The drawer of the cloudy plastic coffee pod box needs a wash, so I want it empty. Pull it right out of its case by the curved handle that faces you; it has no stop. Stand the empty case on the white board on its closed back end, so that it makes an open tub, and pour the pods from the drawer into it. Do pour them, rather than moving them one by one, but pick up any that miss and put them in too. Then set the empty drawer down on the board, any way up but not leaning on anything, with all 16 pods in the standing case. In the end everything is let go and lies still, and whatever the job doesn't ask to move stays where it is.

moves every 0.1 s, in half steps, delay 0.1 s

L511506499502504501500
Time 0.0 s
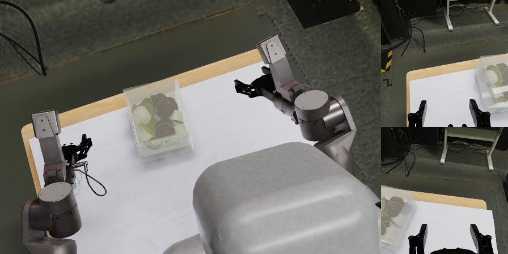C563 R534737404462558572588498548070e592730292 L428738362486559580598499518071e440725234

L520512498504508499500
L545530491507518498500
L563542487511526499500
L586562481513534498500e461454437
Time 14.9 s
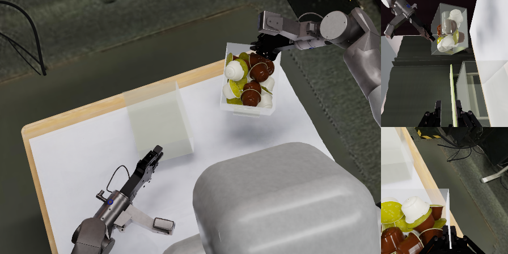C563 R539750436433567531513469594003e611702339 L480764367556500583500600500023e437726243

L507552530500496500495
L504534539
L500510546500500500495
L499502544
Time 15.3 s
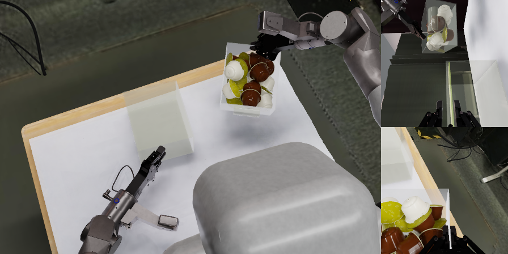C563 R538750436433567531513469594003e611702339 L481773372554500584500600500018e441728251

L499496537
L498496531
L500496519500500500484
L501496509500500500484
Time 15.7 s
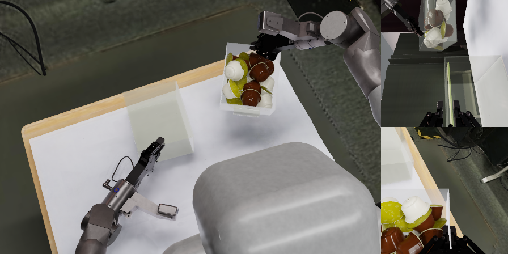C563 R538750436433567531513469594003e611702339 L480773378554501584500600500013e442728257

L503498503501500498492
hold
hold
hold
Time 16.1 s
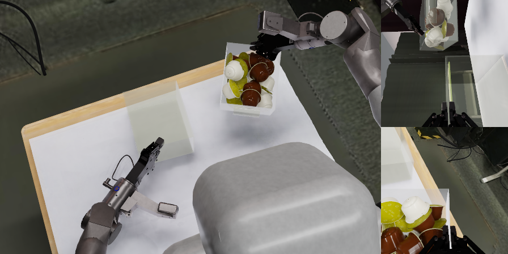C563 R538750436433567531513469594003e611702339 L480773379554500584500600500003e442728258

hold
L501484503494500500498
L501470503488500498498
L499444502475502492498
L497424503464502488498
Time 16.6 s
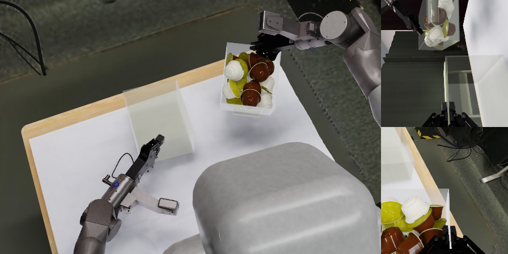C563 R538750436433567531513469594003e611702339 L480770380554506584502600491003e441728255

L499416504459502489498
L501418504458502487498
L499426508458502487498
L496430513457502488498
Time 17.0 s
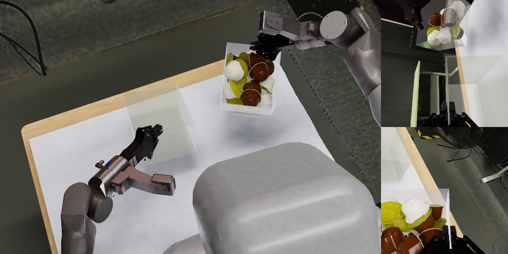C563 R538750436433567531513469594003e611702339 L480757380556529578511590459003e437726250

L492438518457502488498
L494446519457502488498
L493456521457500488498
L495464522457500488498
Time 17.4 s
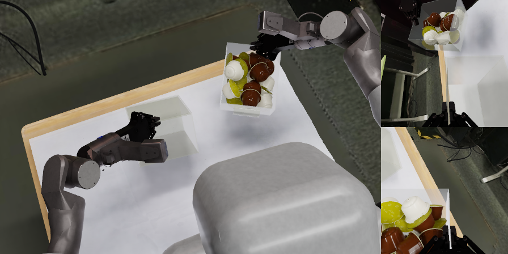C563 R538750436433567531513469594003e611702339 L479750382560549563517569429003e434724258

L495474522458500487498
L497480522458500487498
L498494520456500488498e476456581
L496500520456500488498e474446582
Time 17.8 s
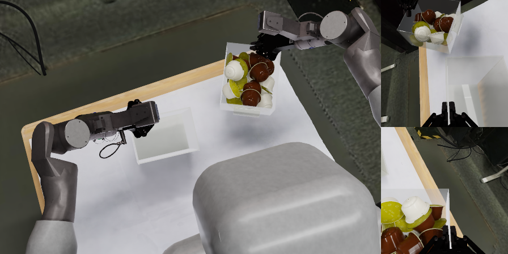C563 R538750436433567531513469594003e611702339 L479749384566562543522539411003e432719273

L491514514457502490498
L493518515459500491498
L500518513471500493498
L501518511483500494498e490464537
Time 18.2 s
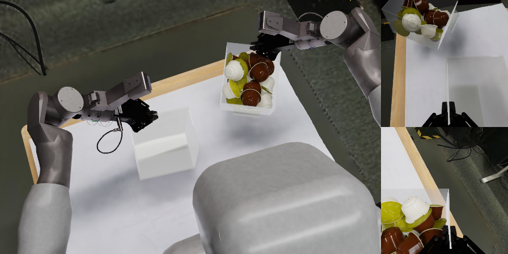C563 R538750436433567531513469594003e611702339 L478753385570567523524508403003e430711287

L503518505491500495498e483468522
L495520503494500500498
L495508503
hold
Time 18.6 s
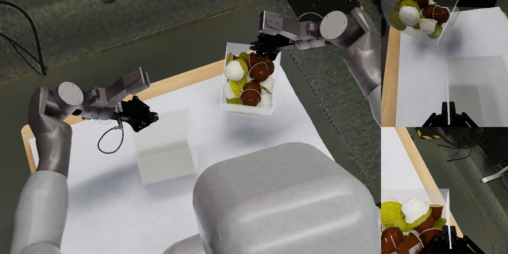C563 R538750436433567531513469594003e611702339 L478757386572567518524500403003e429707291

hold
hold
R493498502 L502498501500500500514
R484494505503500499498 L500498500500500500514
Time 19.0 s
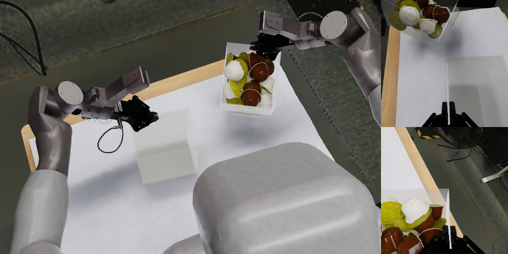C563 R538750436433567531513469594003e611702339 L478757386572567518524500403004e429706292

R463488511504496499498 L494490500500500500512
R443484515506494500498 L488480498e471474499
R419474522509492499498 L468458494500498500505e451464489
R403468528511490499498 L445450487501498504505
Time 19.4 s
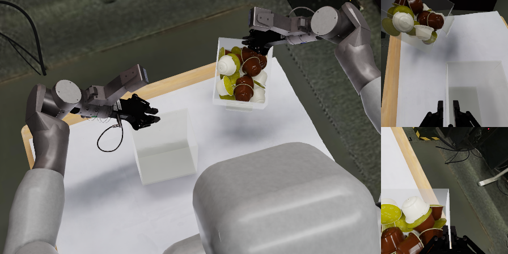C563 R529747440433567533510464593003e604702343 L476753385573566518524499403017e425704289

R382464521512486502498 L428438475503484499509
R372466512513484500498 L419436464504470495507
R368472493508480501498 L408444452506460496510e420482378
R367476482508480501498 L410446446506456494506e426474369
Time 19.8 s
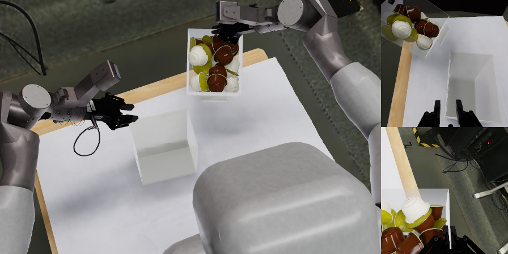C563 R509741443430564532502458591003e593701349 L463741381571564530539500408027e415701278

R369482470508480501498 L404452438503458497509
R369484462506480500498 L408450441502458494506
R378488461506480500498 L417454450504462495508
R386488461506480502498 L429462454503468497505
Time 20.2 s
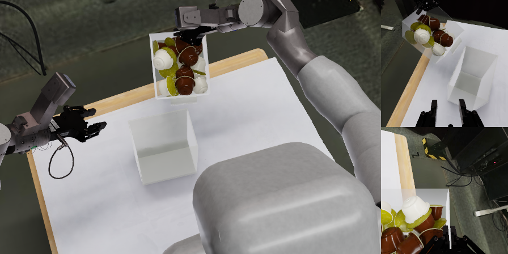C563 R482737437426562524488452587003e577698354 L442729370559559555568501426038e404695253

R409492464504482501498 L454478466501478498505
R426494468502484501498 L469488478501486498500
R452498478503488499498 L489496488501494498500
R468500483501492498498 L496498494
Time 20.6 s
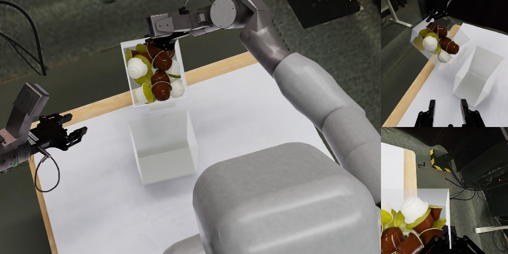C563 R467735431423561518480450584003e568696355 L435726366553557562576500435042e402691243

R484502491
R492502493
R497502495
R497504495
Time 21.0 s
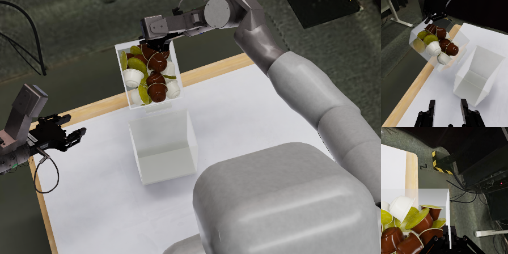C563 R466735430423561517479450584003e566695355 L435725365554557562576500435042e402691242

R497504497
R497504497
R497504497
R497502495
R497502495
R497502495
R499504497
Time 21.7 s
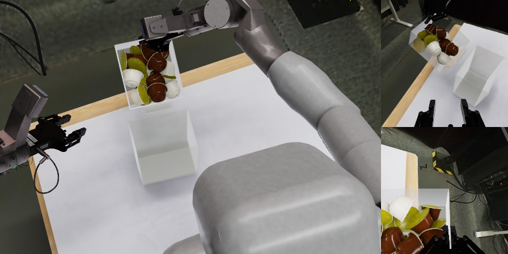C563 R465735430423561517478450584003e566695355 L435725365554557562576500435042e402691242

R499506497
R499506497
R497502497
R497502497
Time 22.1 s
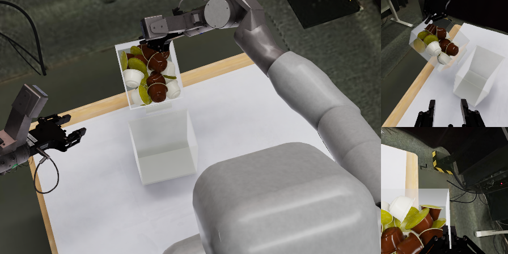C563 R466735430423561517478450584003e566695355 L435725365554557562576500435042e402691242

R497502497
R497504495
R497504495
R497502495
R497504497
R497504497
R497504497
R497500497
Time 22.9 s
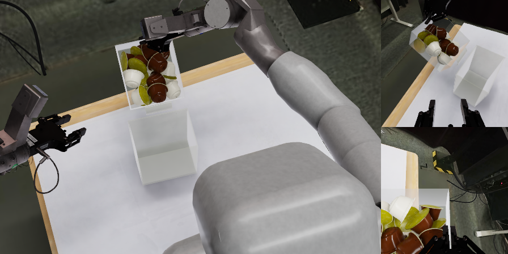C563 R466736430423562517478450584003e566695355 L435725365554557562576500435042e402691242

R497500497
R497502497
R499496491506500502498
R500490485510500503498
R509480471520500504498
R515470461527502507498
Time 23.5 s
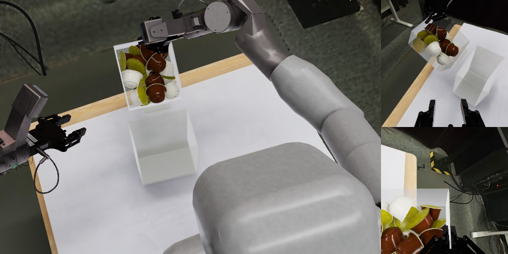C563 R466733428422559520479445581003e570698353 L435725365554557562576500435042e402691242

R515462448535500509498
R515462442537500508498
R515464442537500508498
R513466441537498510498
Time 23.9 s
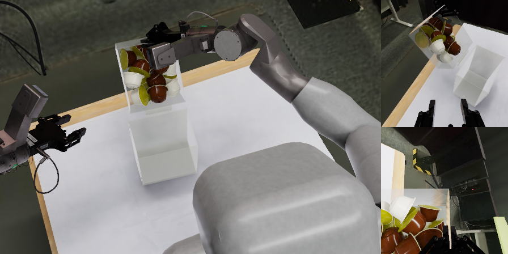C563 R468724420419547535485426565003e584706347 L435725365554557562576500435042e402691242

R513470441537498510498
R515474442539500508498
R513480439537500508498
R513484439535498507498
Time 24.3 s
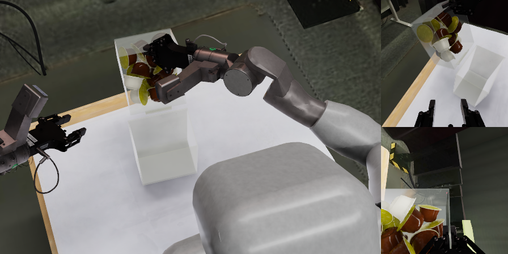C563 R471716409416530546490409541003e596711340 L435725365554557562576500435042e402691242

R511488445532498506498
R511492451529500507498
R510494455527500507498
R510498457523498505498
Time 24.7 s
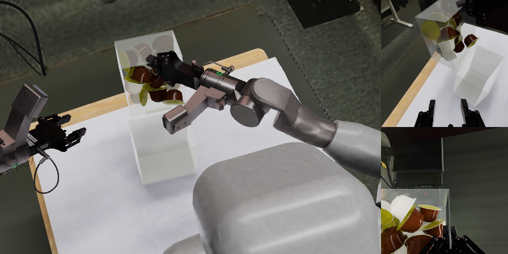C563 R473713400415514551495402519003e603713334 L435725365554557562576500435042e402691242

R508498461522500505498
R508498463523500505498
R507498460523500505498
R508502461523500505498
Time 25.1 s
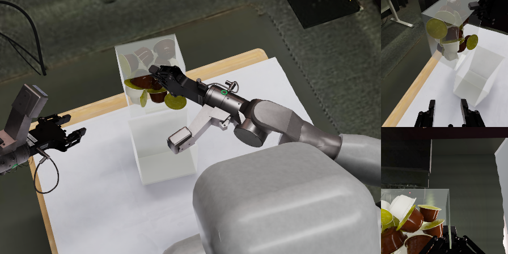C563 R475711392415500552500400499003e607714329 L435725365554557562576500435042e402691242

R508502461523500505498
R508504461522500505498
R508506461522500505498
R508506461523498505498
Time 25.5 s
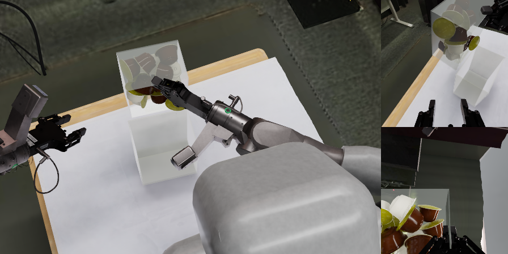C563 R477711385415489551503401485003e609714326 L435725365554557562576500435042e402691242

R510510463523500505498
R509512465523500505498
R507514465522500505498
R507514465522500505498
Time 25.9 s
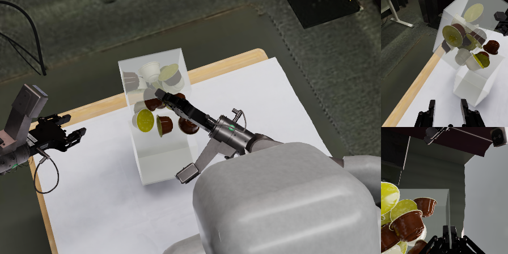C563 R479712378415477548507406468003e611715323 L435725365554557562576500435042e402691242

R506516462522500505498
R506518462523500505498
R507518460523500507498
R508520461521500507498
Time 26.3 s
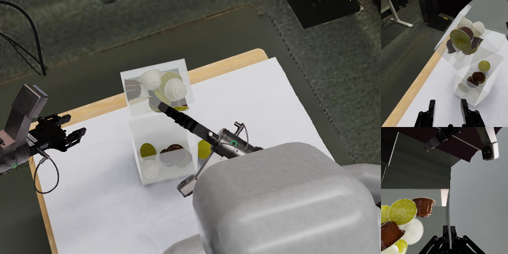C563 R481714371417464542512414451003e610717320 L435725365554557562576500435042e402691242

R507522458522500505498
R508524456522500505498
R505520464518500504498
R503518472512500502498
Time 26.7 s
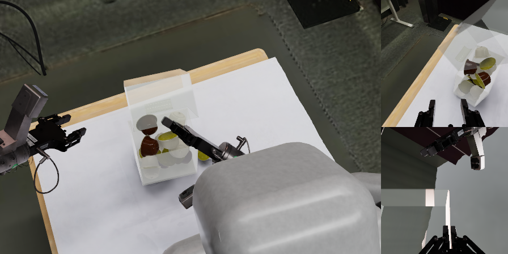C563 R482717364418456537515422439003e608719318 L435725365554557562576500435042e402691242

R501510484
R499506491
R497502495
R497502495
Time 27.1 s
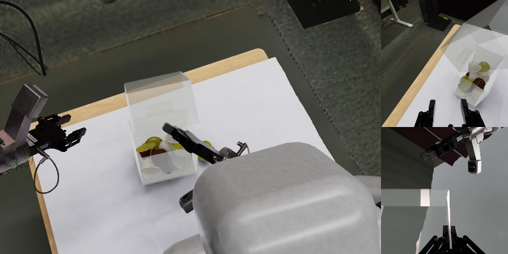C563 R483719362419454535515424437003e608720317 L435725365554557562576500435042e402691242

R499502496
R499500496
R499500496
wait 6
R501496511494500498498
R503492522488500498498
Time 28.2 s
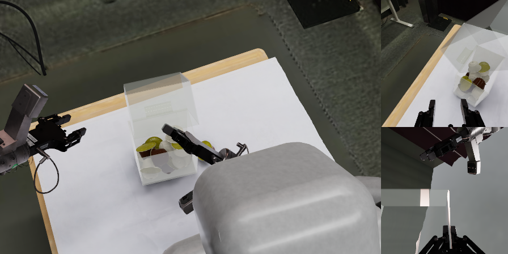C563 R482719362418454536515424437003e608720317 L435725365554557562576500435042e402691242

R507478549475502494498
R510468573463504490498
R521460597453504489498
R527456612445504487498
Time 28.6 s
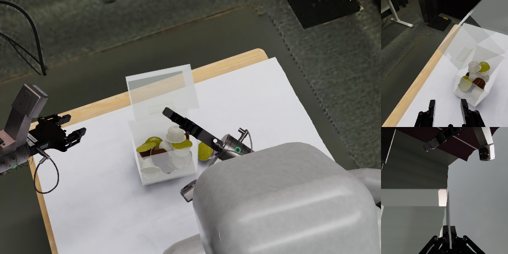C563 R483714372417468546511411456002e612716320 L435725365554557562576500435042e402691242

R540468618444506486498
R548468612446508491498
R561488610444510490498
R568498608444510490498
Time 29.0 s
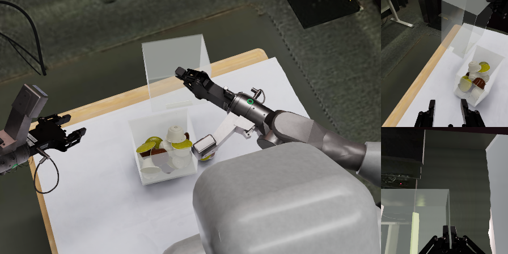C563 R491712395418499557501400500003e619708325 L435725365554557562576500435042e402691242

R578510605446510491498
R583514602447512494498
R593532582445514495498
R599542563443514494498
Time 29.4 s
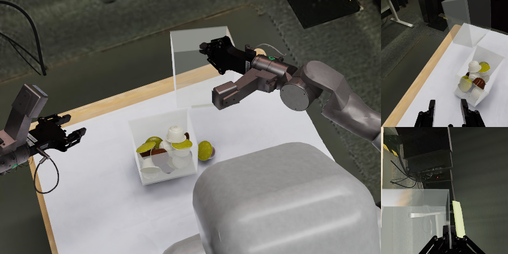C563 R508718415423532556498412547003e624700329 L435725365554557562576500435042e402691242

R603560527447512496498
R605570500453512497498
R600582471456510499498
R598582458461510498498
